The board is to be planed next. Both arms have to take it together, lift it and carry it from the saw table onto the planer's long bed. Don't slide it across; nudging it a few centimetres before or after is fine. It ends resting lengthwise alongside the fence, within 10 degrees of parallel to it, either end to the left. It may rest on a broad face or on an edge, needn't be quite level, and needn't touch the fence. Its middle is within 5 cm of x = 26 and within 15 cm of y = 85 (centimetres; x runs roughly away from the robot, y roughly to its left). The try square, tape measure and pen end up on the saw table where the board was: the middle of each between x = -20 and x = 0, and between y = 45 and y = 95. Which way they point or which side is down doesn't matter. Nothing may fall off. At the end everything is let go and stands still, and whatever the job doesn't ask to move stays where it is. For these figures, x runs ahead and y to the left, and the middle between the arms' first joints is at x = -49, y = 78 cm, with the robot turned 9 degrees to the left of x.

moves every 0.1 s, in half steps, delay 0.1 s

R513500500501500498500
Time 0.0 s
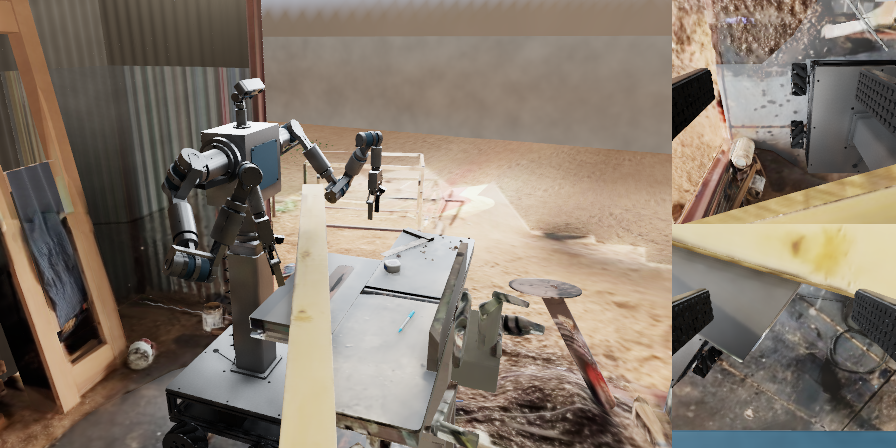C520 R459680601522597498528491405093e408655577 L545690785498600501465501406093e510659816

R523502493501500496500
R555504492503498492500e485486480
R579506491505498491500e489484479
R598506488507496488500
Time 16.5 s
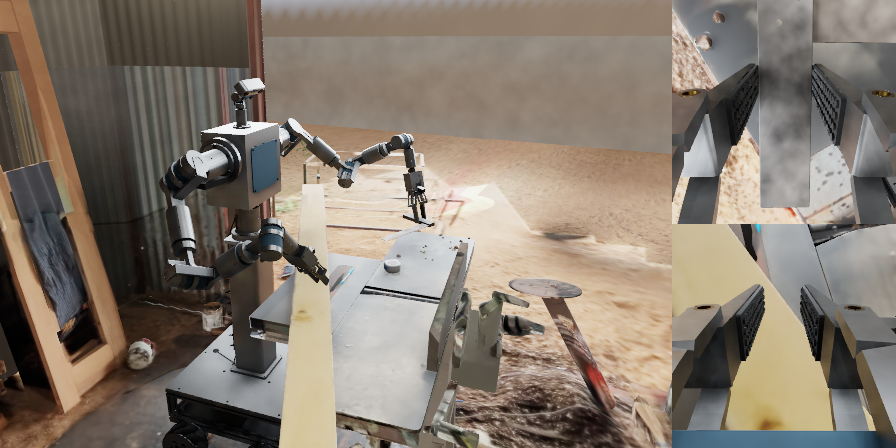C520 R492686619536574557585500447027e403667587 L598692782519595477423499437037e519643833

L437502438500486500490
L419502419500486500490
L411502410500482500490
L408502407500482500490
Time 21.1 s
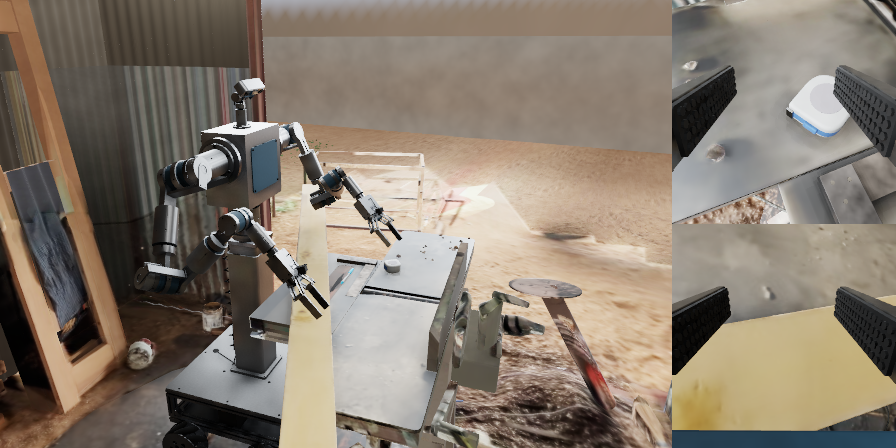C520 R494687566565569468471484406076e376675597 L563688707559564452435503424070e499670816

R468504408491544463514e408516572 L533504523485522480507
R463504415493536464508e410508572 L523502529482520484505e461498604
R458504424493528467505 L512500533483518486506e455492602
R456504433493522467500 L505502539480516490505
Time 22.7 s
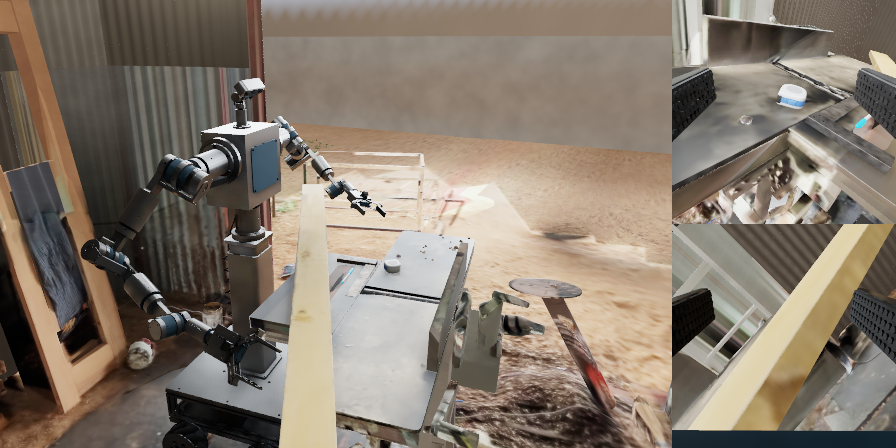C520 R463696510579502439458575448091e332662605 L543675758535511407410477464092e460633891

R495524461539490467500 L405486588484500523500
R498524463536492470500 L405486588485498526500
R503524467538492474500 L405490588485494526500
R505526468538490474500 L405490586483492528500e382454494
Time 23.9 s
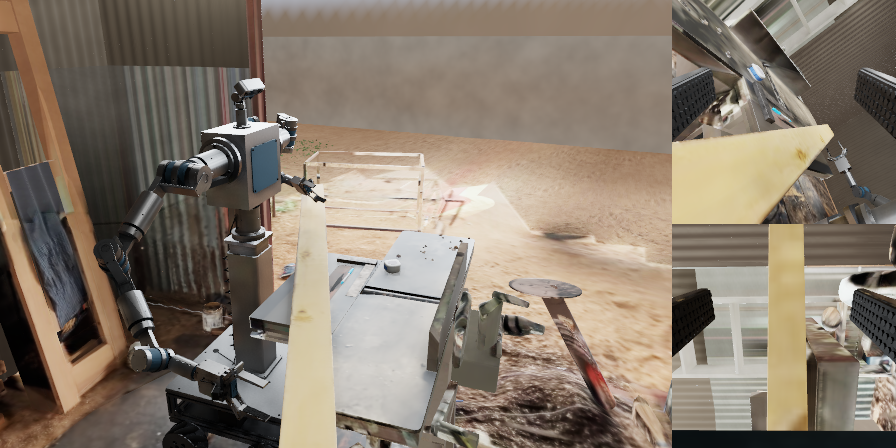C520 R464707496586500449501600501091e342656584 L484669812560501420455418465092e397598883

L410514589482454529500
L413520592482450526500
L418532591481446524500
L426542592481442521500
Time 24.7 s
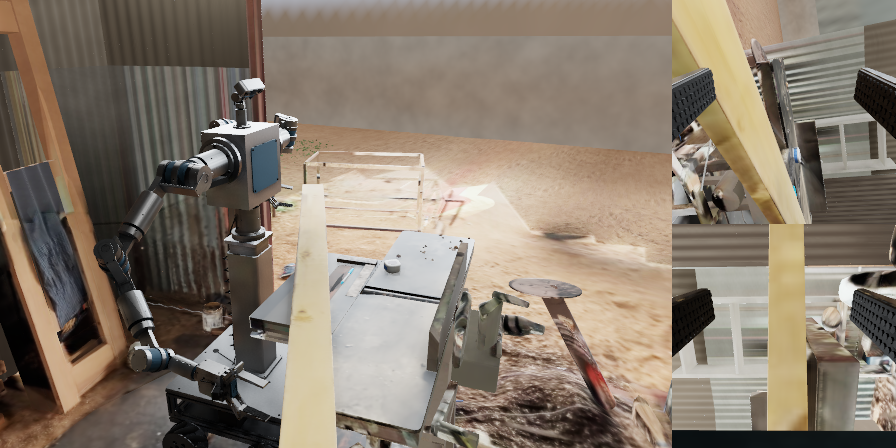C520 R464707496586500449501600501091e342656584 L452687850598509484506402481092e374602858

L501586570480448490500
L507578559483456486500
L509554540487470490500
L506534525492480494500
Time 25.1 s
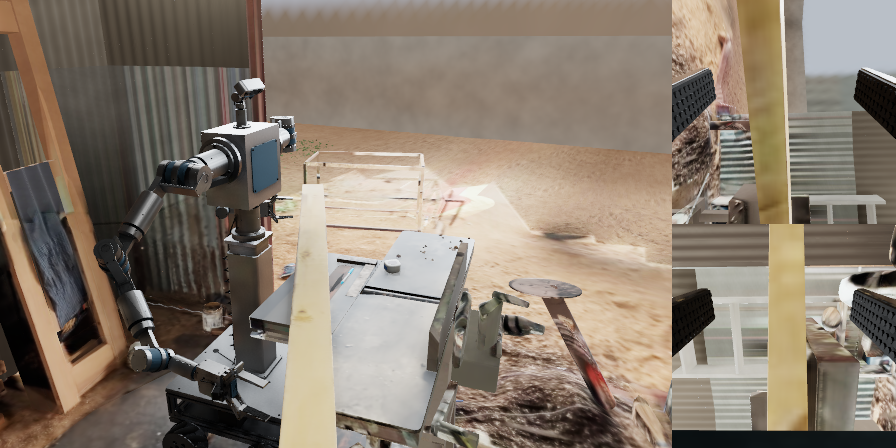C520 R464707496586500449501600501091e342656584 L452704864598502518503400497092e371624847

L503516510497490498500
L503504502
hold
hold
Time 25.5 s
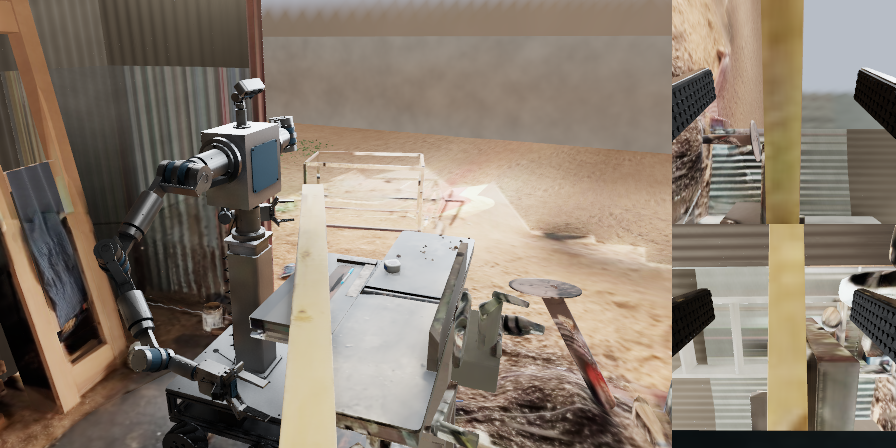C520 R464707496586500449501600501091e343656584 L452707866597501525501400500092e371629844

hold
R508500496 L506500502
R515502491 L512500504
R528502484500500500494 L528502507500500500494
R540504478500500500494 L540502511500500500494
R547502473500500500490 L544502512500502500490
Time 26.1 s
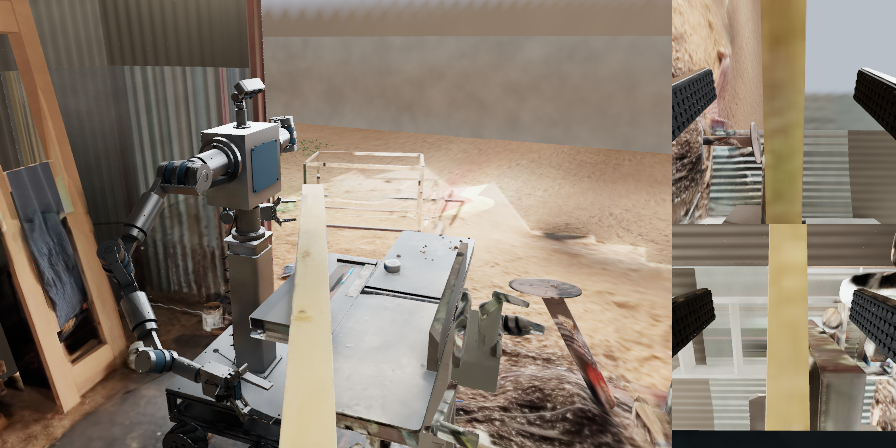C520 R468707494586499449501600500089e347658583 L456707867597501525501400500090e371629845

R548502471500500500494 L544502512500500500494
R544500476500500500491 L543500511500500500491
R540498478500500500494 L538500510500500500494
R533498480500500500491 L532500508500500500491
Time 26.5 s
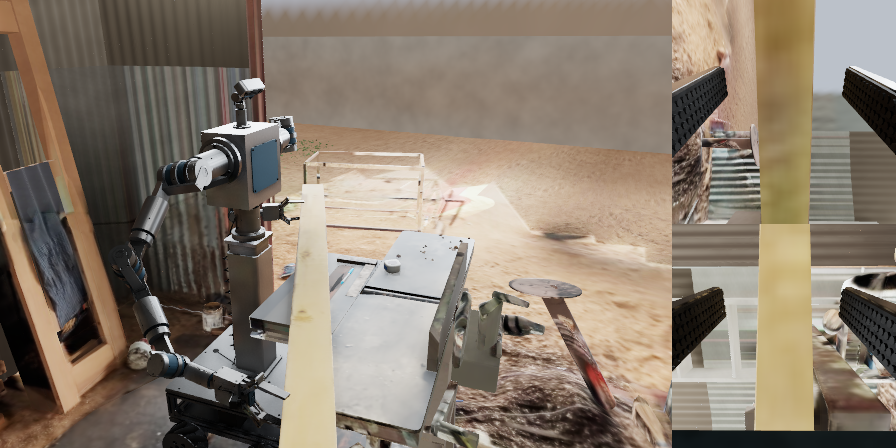C520 R477707488586500449501600500078e356661581 L465707870597501525501400500078e373629847

R531500483498500499494 L528500507500500500495
R521500489 L519500505
R515498494 L513500503
R507498498 L506500502
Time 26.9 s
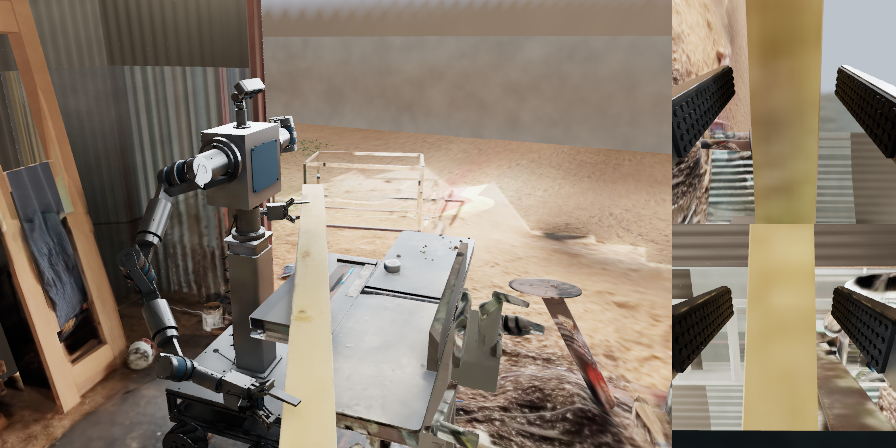C520 R482708485586499449501600500070e362662580 L470707871597501525501400500071e373629849

R502500501
hold
hold
R500502500502500501481 L500500500500500500481
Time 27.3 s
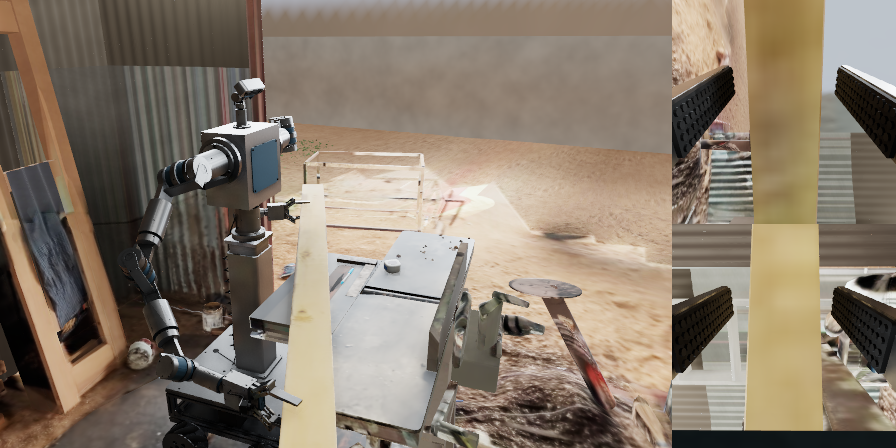C520 R483707485586499449501600500070e363662580 L470707871597501525501400499071e374629849

R500504500500500500481 L500500500500500500481
R500502500500500500460 L500500500500500500460
R500500497500500500460 L500500500500500500460
R500500500500500500460 L500500500500500500460
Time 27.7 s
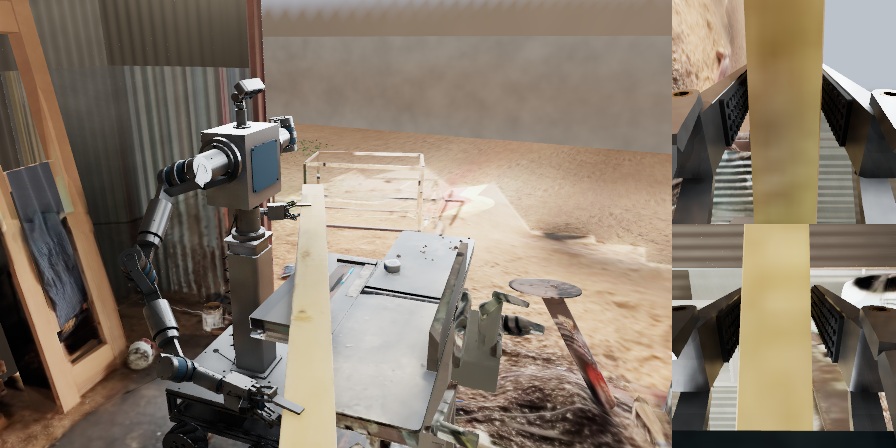C520 R482708485586499449501600500037e363662580 L470708871597501525501400500038e374629849

R500500500500500500466 L500500500500500500466
R500500500500500500466 L500500500500500500466
R500500500500500500466 L500500500500500500466
R500494500 L500492500
R500486500 L500484500
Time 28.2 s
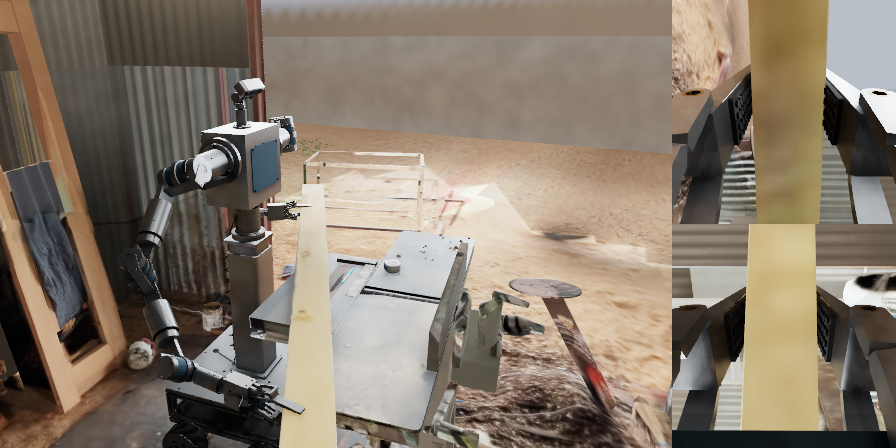C520 R483708485586499449501600500035e362662579 L470708871597502525502400500035e373629849

R500468500 L500468500
R500454500 L500450500
R499448502 L500444500
R502440501 L500444500
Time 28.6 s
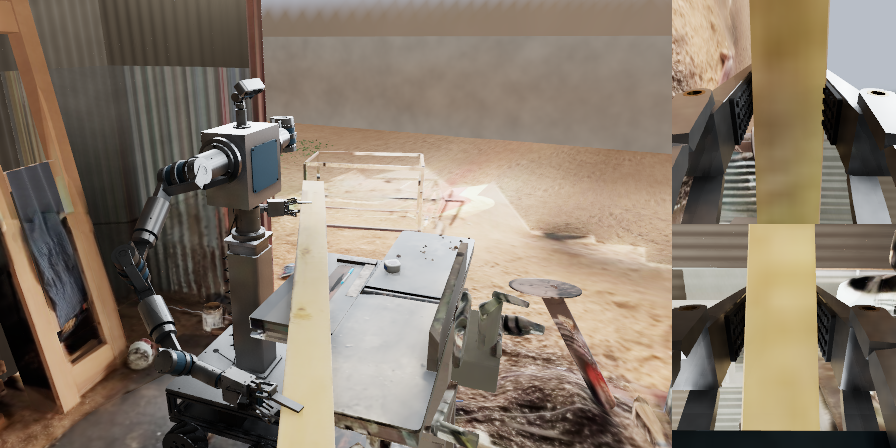C520 R481705485586503448497600501035e358659579 L470702872597503525504400499034e372623850

R503452502 L500456500
R503468502 L498472499
R503480502 L501486498
R503486502 L501492498
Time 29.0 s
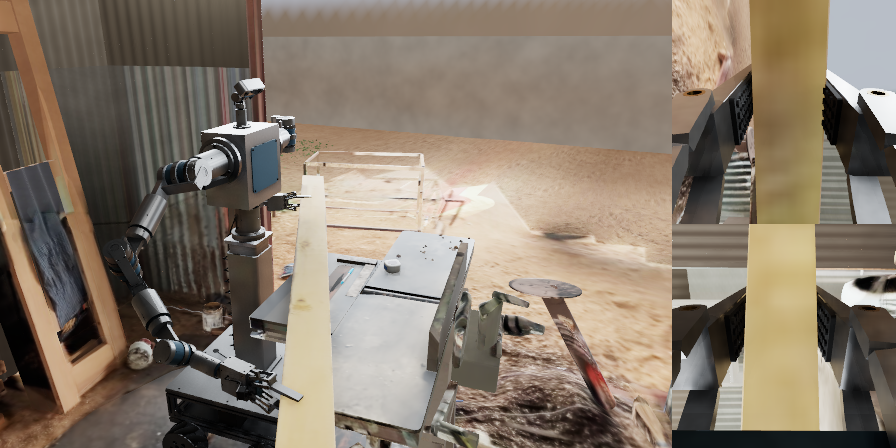C520 R481699485586503448497600501035e353656577 L470695872597503525504400499034e370616850

R503488502 L501494498
R504488501 L500494500
R506488502 L501494498
R505488504 L501494498
R502492501 L500496500
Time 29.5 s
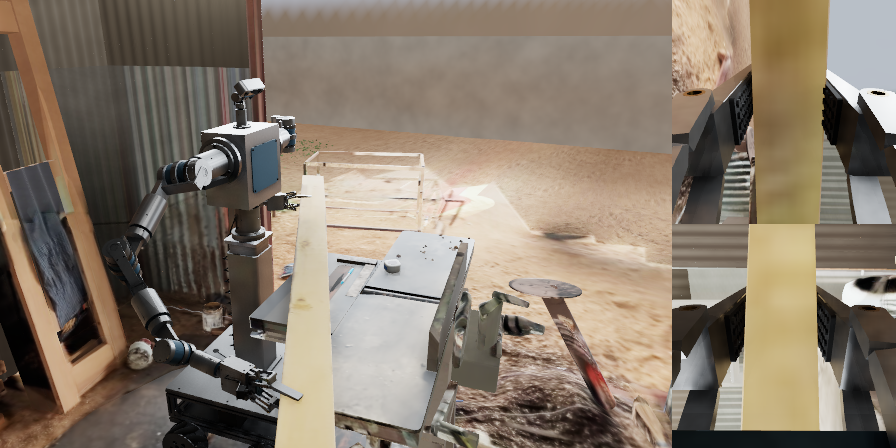C520 R481698485586502448498600501035e353656577 L470695872597503525503400499034e370616850

R502496501 L500496500
R502496501
hold
hold
